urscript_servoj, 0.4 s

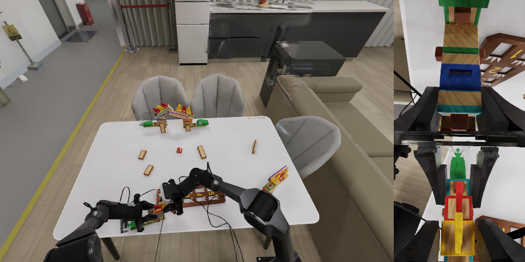R joints 46 117 -88 52 51 -90, 238 146 129, -20 69 -70, 96 28 1, 31. L joints 19 85 -29 -57 58 -48, 223 201 86, 20 -68 -71, 96 28 0, 31. Camera -68 23 907, 69 -3 -72, -5 -100 0
servoj([0.7950, 2.0486, -1.5288, 0.9125, 0.8955, -1.5776]) # right
rq_move(158) # right
servoj([0.3305, 1.4882, -0.5148, -1.0015, 1.0167, -0.8339]) # left
rq_move(156) # left

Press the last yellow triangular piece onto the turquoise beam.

servoj([0.7956, 2.0649, -1.5177, 0.9116, 0.8874, -1.5851]) # right
rq_move(255) # right
rq_move(255) # left
